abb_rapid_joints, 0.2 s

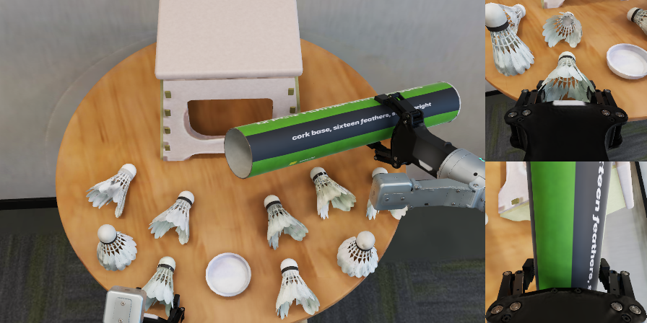R joints 54 42 -72 -63 -7 -16 4, 642 -193 131, 75 56 -36, 48 -8 87, 67. L joints 17 25 28 -106 -22 16 23, 397 139 24, 85 -14 -51, -16 -99 0, 51. Camera 157 4 859, 50 1 -87, 1 -100 -1
T_ROB_R: MoveAbsJ [53.7,42.4,-72.2,-62.6,-6.6,-15.9,4.0], vmax, fine, tool0;
T_ROB_R: g_MoveTo 67.2;
T_ROB_L: MoveAbsJ [16.7,25.4,28.3,-106.3,-22.0,16.1,23.2], vmax, fine, tool0;
T_ROB_L: g_MoveTo 51.2;

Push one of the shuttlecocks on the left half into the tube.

T_ROB_R: g_MoveTo 26.7;
T_ROB_L: MoveAbsJ [16.0,25.5,28.2,-106.2,-22.1,16.5,22.8], vmax, fine, tool0;
T_ROB_L: g_MoveTo 47.2;
